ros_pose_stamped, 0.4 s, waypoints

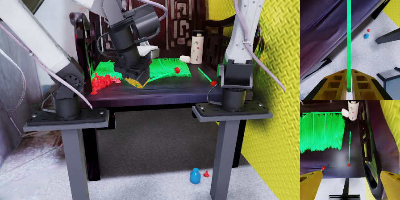R 274 -278 657, 50 -1 -87, -3 -100 -1, 94. L 78 30 412, 32 -30 -90, -68 -73 0, 4. Camera -581 75 638, 92 -10 -39, -11 -99 0
right_pose: {position: {x: 0.2741, y: -0.2780, z: 0.6566}, orientation: {x: 0.966, y: -0.014, z: 0.259, w: 0.001}}
right_gripper: {position: 0.0940}
left_pose: {position: {x: 0.0785, y: 0.0297, z: 0.4116}, orientation: {x: 0.907, y: -0.355, z: 0.211, w: 0.084}}
left_gripper: {position: 0.0044}

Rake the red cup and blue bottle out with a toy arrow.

right_pose: {position: {x: 0.2743, y: -0.2779, z: 0.6569}, orientation: {x: 0.966, y: -0.014, z: 0.260, w: 0.001}}
left_pose: {position: {x: 0.1254, y: 0.0230, z: 0.3931}, orientation: {x: 0.902, y: -0.377, z: 0.196, w: 0.074}}
left_gripper: {position: 0.0000}
